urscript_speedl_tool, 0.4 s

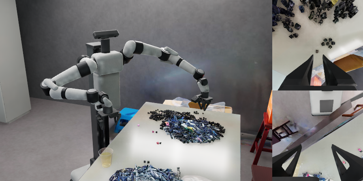R -158 725 1391, 2 100 5, 83 -4 55, 89. L 472 766 1727, 0 100 1, -56 -1 83, 27. Base. Camera 806, 0 34 94, 100 0 0

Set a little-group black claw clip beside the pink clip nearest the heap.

speedl(in_tool([0.000, 0.000, 0.000, 0.00, 0.00, 0.00]), a=5) # right
rq_move(4) # right
speedl(in_tool([0.001, -0.011, 0.013, 0.03, 0.01, 0.00]), a=5) # left
rq_move(175) # left
set_base([0.000, 0.000, 0.000])
